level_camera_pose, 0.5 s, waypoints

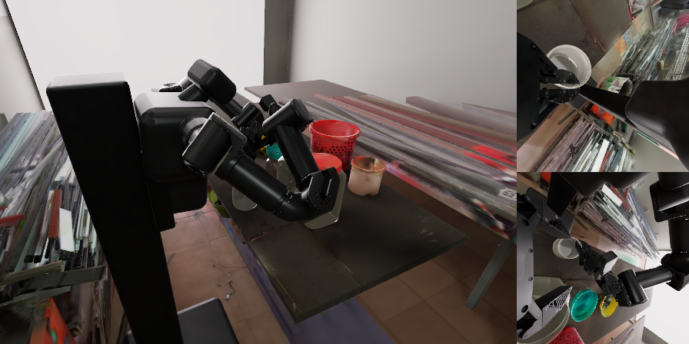R 17 480 1028, -39 71 59, 75 -12 65, 103. L -93 640 1053, -38 70 -60, -90 -13 41, 10. Camera 762, 1 50 87, 100 -1 0
R504620507461571559575488565103 L477660513462570440410487541010

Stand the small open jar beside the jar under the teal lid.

L475647520462570439410488541000
